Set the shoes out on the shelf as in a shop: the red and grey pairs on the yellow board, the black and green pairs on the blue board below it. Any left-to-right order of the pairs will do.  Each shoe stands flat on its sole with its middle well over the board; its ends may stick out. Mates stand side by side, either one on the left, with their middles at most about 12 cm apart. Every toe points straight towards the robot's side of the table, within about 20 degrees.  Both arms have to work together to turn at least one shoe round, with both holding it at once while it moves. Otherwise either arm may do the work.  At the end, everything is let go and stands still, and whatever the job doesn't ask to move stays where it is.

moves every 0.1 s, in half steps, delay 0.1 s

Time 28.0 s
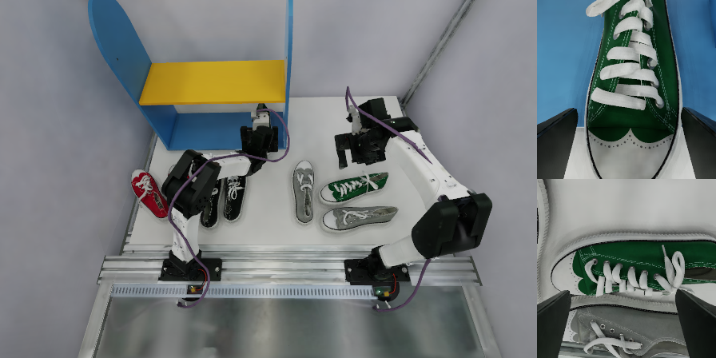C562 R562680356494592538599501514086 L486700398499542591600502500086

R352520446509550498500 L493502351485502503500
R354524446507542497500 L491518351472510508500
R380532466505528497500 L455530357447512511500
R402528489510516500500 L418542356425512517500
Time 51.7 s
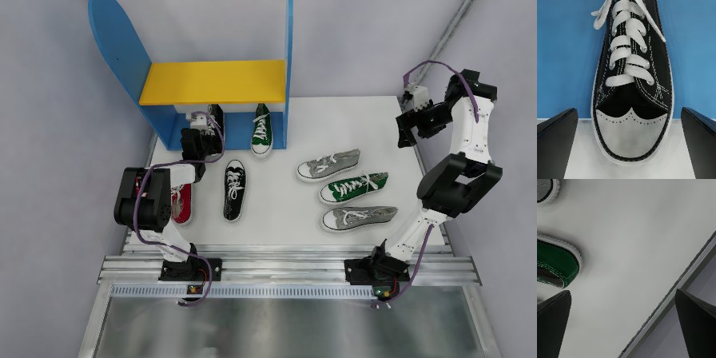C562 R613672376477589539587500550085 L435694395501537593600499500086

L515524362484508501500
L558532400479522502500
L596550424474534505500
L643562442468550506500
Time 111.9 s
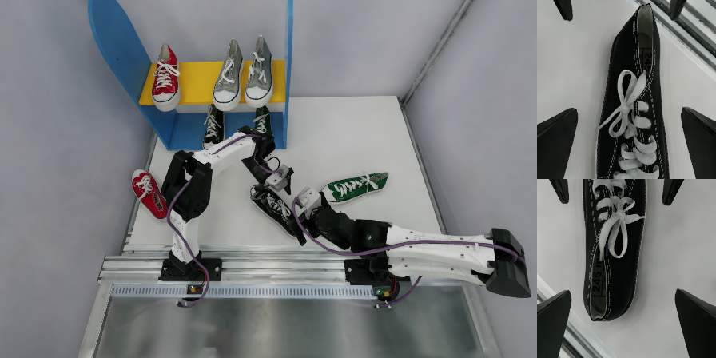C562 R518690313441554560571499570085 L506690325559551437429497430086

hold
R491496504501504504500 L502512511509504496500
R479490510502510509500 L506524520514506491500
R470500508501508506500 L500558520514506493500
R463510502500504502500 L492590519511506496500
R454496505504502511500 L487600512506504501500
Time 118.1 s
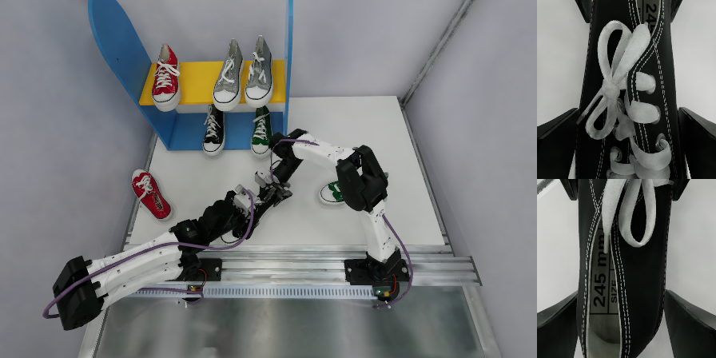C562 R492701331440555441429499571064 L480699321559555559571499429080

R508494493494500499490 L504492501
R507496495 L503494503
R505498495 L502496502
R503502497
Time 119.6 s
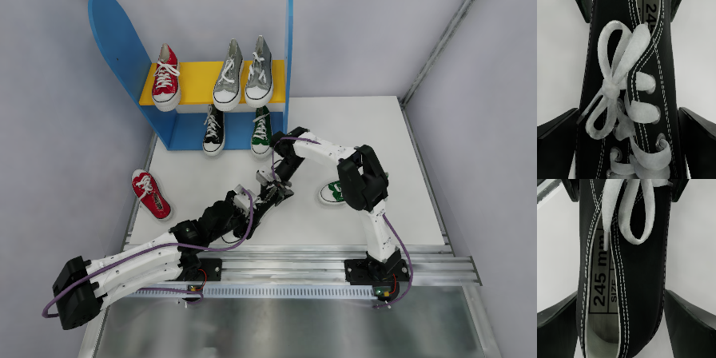C562 R493699331440554440429500571064 L480698320561554559570499429080

R517500495498502491522
R527496500497502487500 L505490503
R543472521501508484500 L513480507502498490490
R556448545508514483500 L513478507502496488490
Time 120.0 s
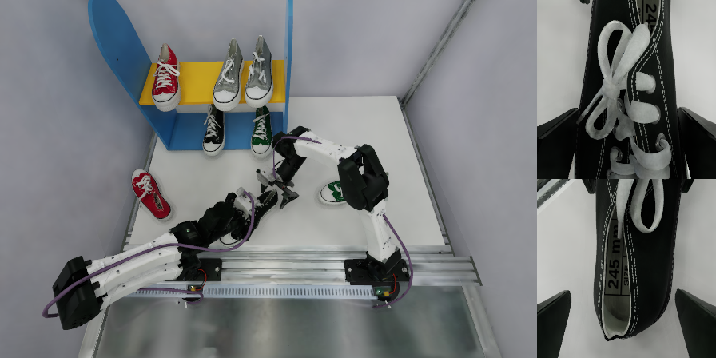C562 R496700330443555439430505571085 L479701319559557557569502428080

R547432575519522490500 L511484504500498492490
R536424591529526498500 L508488502499498494490
R554426571528536494500 L488494499494498499490
R577428549525544489500 L468498495489500504490
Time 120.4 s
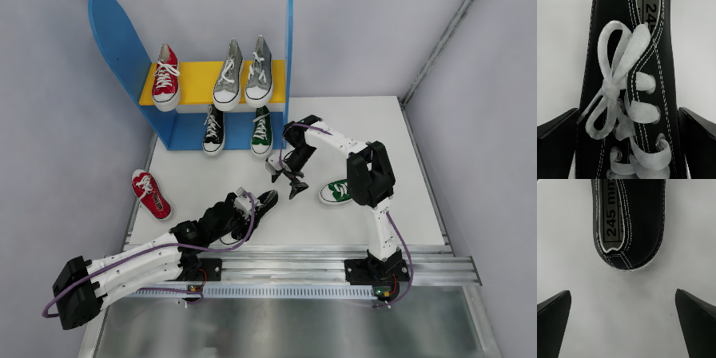C562 R505696340442561447437508577085 L479701319559557557569502427080

R617426527522556482500 L436470523494486499490
R645430519519566479500 L414444549501474494490
R660434518517570477500 L395416580510462490490
R663438520516572475500 L389396599519456488490
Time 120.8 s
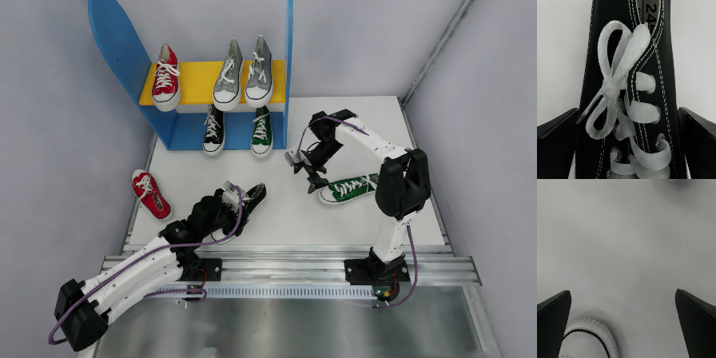C562 R525687342438570466459508591085 L468698325552557564578499438080

R659444521514572474500 L381400610521452490490
R660450516508572473500 L375406615522452494490
R661452510504572472500 L374416622524454495490
R662450508500572471500 L371418636527456498490
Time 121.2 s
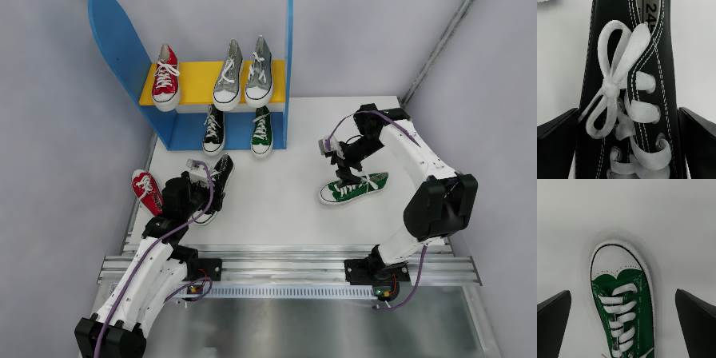C562 R551679345439579492495506600085 L445687342528550582595499469080

R660448509500572471500 L373430647535464499490
R658442515500572473500 L375440653538470502490
R641438530507564477500 L390480640530480502490
R626440535512554482500 L402520624516486501490
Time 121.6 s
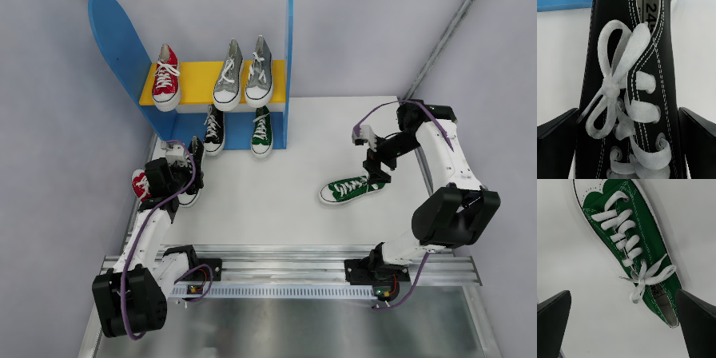C562 R577673346450586509531508595085 L423689359505550587600499494080

R579458531511536488500 L436526589510496500490
R545476528508522491500 L460518561506500499490
R516488522505512495500 L485482542514504501490
R506490522507508497500 L496458538518506502490
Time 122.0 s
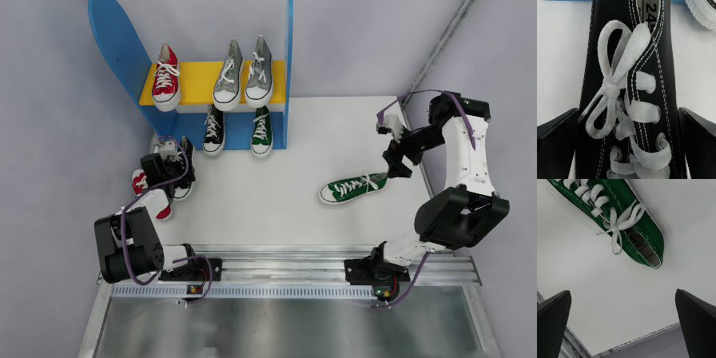C562 R590668348458589519547504588085 L411701367499555584600497503080

R503488523509508498500 L501454535518508502490
R503488525509508498500 L502458531516508501490
R501488525509506496500 L502462529514506501490
R501488525509506496500 L502464527512506502490
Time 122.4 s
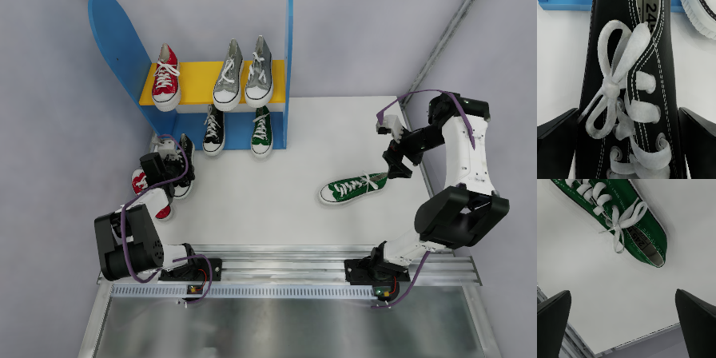C562 R590668347458589518548505587085 L411699369500552585600497502080

R503488523509506496500 L501468525512504502490
R502492521509504498500 L501480516508504502490
R501496516507500497500 L501494504
R500498510 L502504498
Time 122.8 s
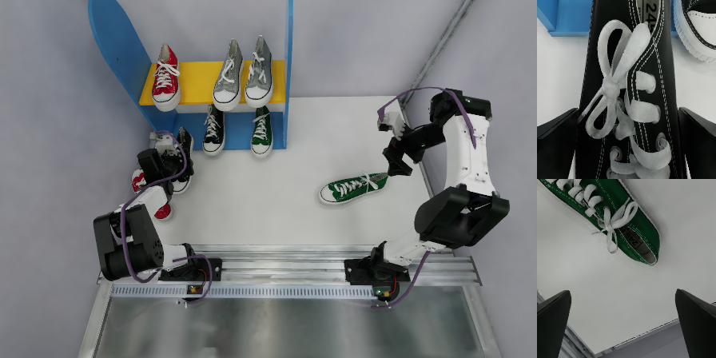C562 R591667349460589521551502586085 L411695373501547588600499500080

R499498506 L503506497
L501506496
L499506496
L499504496
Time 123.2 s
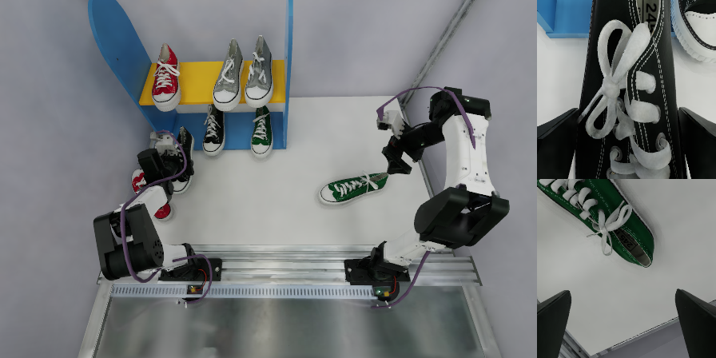C562 R591666351460589523551501586085 L411695373501547588600499499080

L499504496
L501506496
L501504496
L501504496
R510502512502512500500 L496496509502498500490
R519502527502524500500 L493486523508496502490
R551508560502546500500 L492488556514498503490
R580514586500564500500 L490486588520496502490
R604522608500574502500 L494508607516498501490
R619526613498580502500 L501528611510498500490
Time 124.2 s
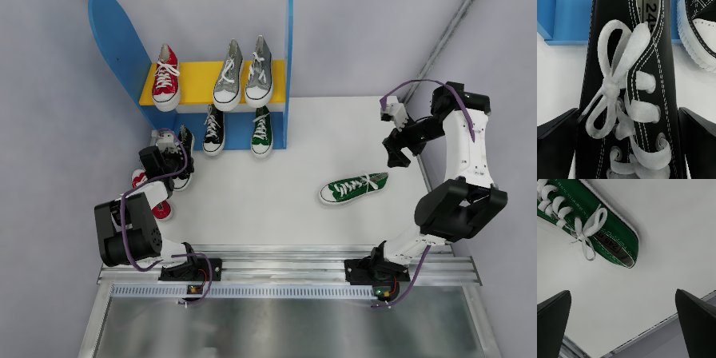C562 R596668359465589529565501576085 L410698379502547588600499499080

R602522597502564500500 L503528611506498499490
R583514581504548499500 L503522609502496498490
R551504548504528499500 L500500615504494499490
R533496527504518499500 L499484620506494499490
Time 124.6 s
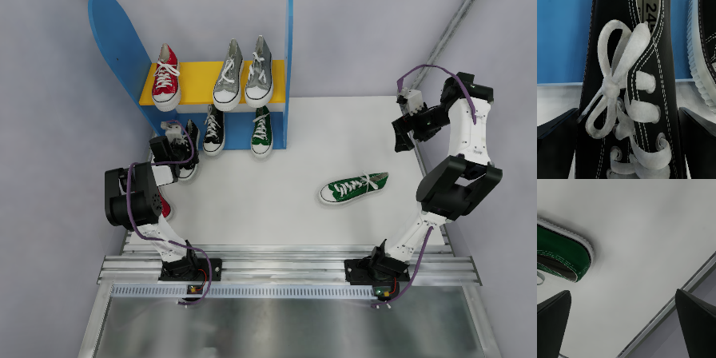C562 R610673374474590536583502555085 L411706394504549587600498496080

R520494510504512499500 L501484613504496499490
R516496501502508498500 L503496603
R516496501502506498500 L503520570488496498490
R514496501502506498500 L505538544480494498490
